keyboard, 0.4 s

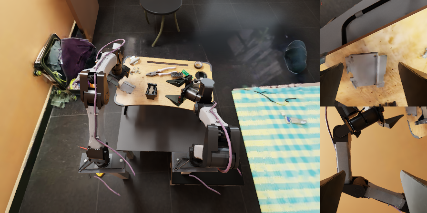R 57 700 465, -77 22 60, 0 94 -35, 87. L -218 859 620, -18 97 17, 51 -6 86, 86. Camera 892, 2 89 46, 100 -2 0

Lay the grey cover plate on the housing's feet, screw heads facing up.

L> f8
